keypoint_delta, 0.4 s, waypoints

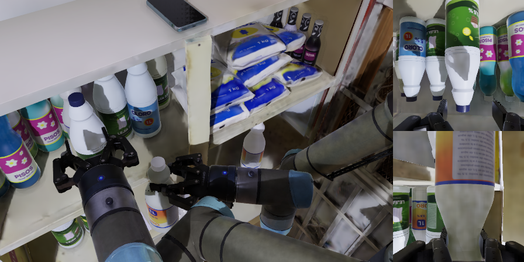R -86 628 430, -99 7 14, -14 0 -99, 43. L -205 489 421, -44 15 89, -90 0 -44, 65. Camera 712, 0 74 67, 100 0 0

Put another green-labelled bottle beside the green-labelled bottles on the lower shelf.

R507506501496500467506500544 L503506507496502498505502502
